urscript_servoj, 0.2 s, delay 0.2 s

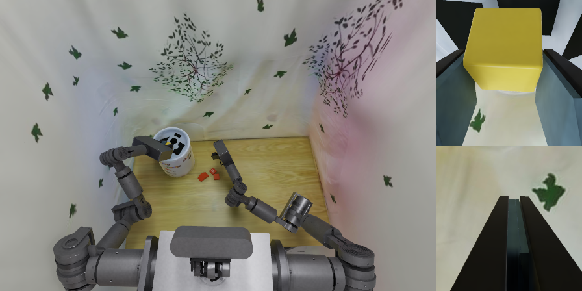R joints -58 103 31 -78 151 -55 130, 538 6 256, 88 33 -35, 24 34 91, 0. L joints 40 97 67 90 -10 -108 39, 519 243 264, 54 -39 -75, 50 86 -8, 31. Camera -19 -18 1266, 48 2 -88, 3 -100 -1
servoj([-1.0150, 1.7894, 0.5327, -1.3667, 2.6311, -0.9544, 2.2758]) # right
rq_move(255) # right
servoj([0.7065, 1.6964, 1.1640, 1.5760, -0.1689, -1.8928, 0.6812]) # left
rq_move(158) # left

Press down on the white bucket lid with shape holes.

servoj([-0.9621, 1.8362, 0.4944, -1.1507, 2.7086, -0.5706, 2.2958]) # right
servoj([0.7127, 1.6739, 1.1764, 1.5623, -0.1911, -1.8798, 0.6769]) # left
rq_move(198) # left
